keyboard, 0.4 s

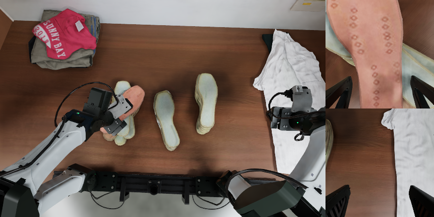R 394 621 183, 0 89 46, 100 1 -2, 80. L -187 741 211, 16 93 33, 66 15 -74, 79. Camera 810, 0 95 31, 100 0 0

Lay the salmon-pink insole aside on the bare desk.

L> d1 w1 x6
